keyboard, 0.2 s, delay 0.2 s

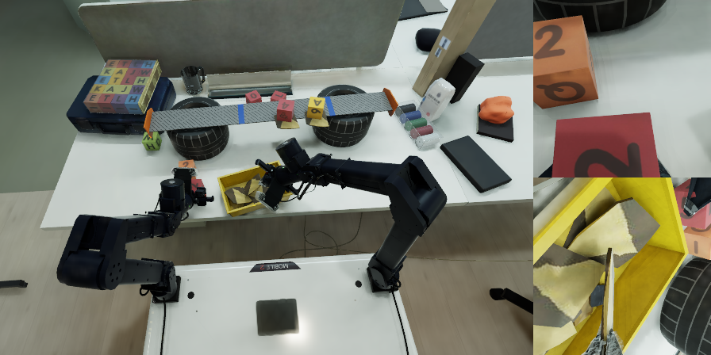R -34 767 482, -65 72 23, -68 -69 24, 0. L -260 824 494, 7 61 79, 100 -1 -9, 44. Camera 858, -2 84 55, 100 3 0

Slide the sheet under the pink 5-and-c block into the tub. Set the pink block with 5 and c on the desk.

R> x1 L> x11
